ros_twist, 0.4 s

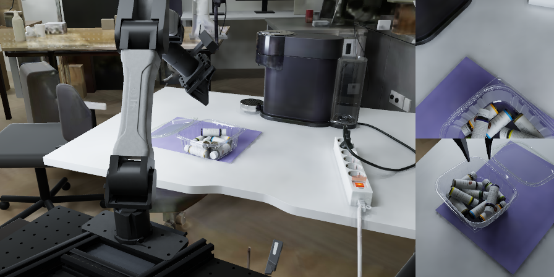R 492 127 157, 57 -46 -68, -73 -66 -17, 42. Camera -466 -406 500, 81 44 -39, 48 -88 0

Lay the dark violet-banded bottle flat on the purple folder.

twist: {linear: {x: 0.039, y: 0.031, z: -0.048}, angular: {x: 0.05, y: -0.02, z: -0.25}}
gripper: {position: 0.041}
